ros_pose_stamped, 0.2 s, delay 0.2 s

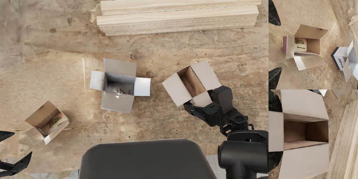R 346 -258 105, 64 29 -71, 44 -90 2, 65. L 183 353 112, 50 -49 -71, -70 -72 1, 90. Camera 128 21 939, 28 -6 -96, -3 -100 6
right_pose: {position: {x: 0.3459, y: -0.2581, z: 0.1045}, orientation: {x: -0.900, y: -0.212, z: -0.372, w: 0.075}}
right_gripper: {position: 0.0648}
left_pose: {position: {x: 0.1829, y: 0.3530, z: 0.1120}, orientation: {x: 0.857, y: -0.346, z: 0.352, w: 0.146}}
left_gripper: {position: 0.0896}

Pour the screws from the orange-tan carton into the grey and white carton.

right_pose: {position: {x: 0.3384, y: -0.2621, z: 0.0563}, orientation: {x: -0.905, y: -0.194, z: -0.371, w: 0.077}}
right_gripper: {position: 0.0576}
left_pose: {position: {x: 0.1827, y: 0.3530, z: 0.1120}, orientation: {x: 0.857, y: -0.346, z: 0.352, w: 0.146}}
left_gripper: {position: 0.0890}
